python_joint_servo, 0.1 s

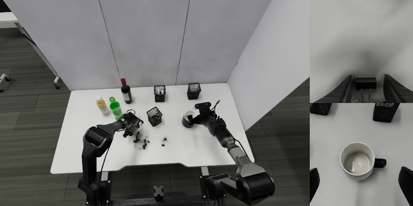R joints 12 74 -46 -4 28 2, 334 -248 200, 64 12 -75, 18 -98 -1, 99. L joints -32 117 -69 14 43 -92, 334 141 16, 10 11 -99, 76 -65 1, 37. Camera -95 -14 1040, 53 0 -85, -3 -100 -2
right.servo_j([0.211, 1.290, -0.801, -0.068, 0.483, 0.042])
right.gripper.move(0.099)
left.servo_j([-0.557, 2.045, -1.200, 0.245, 0.759, -1.602])
left.gripper.move(0.037)

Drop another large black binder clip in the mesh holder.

left.servo_j([-0.558, 2.048, -1.187, 0.246, 0.745, -1.608])
left.gripper.move(0.036)
